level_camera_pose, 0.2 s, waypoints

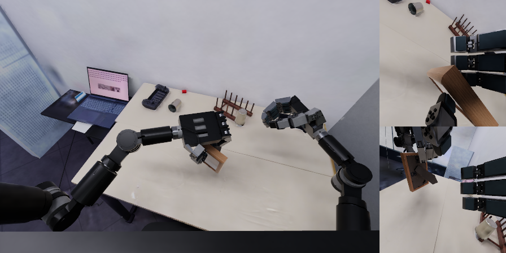R 309 517 472, -86 46 -21, -7 -53 -85, 51, tips -112 -62 133, -114 -119 136, -90 -137 134, -67 -158 127. L 73 574 381, -9 97 21, 62 -11 77, 14, tips -111 69 129, -105 107 119, -67 107 117, -43 123 111. Base. Camera 812, 0 76 65, 100 -1 0
R577629368414546479493447415051t500500500i500500500m500500500r500500500 L518643345491597521562489577014t500500500i500500500m500500500r500500500 B500500500

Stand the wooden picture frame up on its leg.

R577629368414546479493447415050i499499500 L519645346489598515559494580012t500499501r499501500
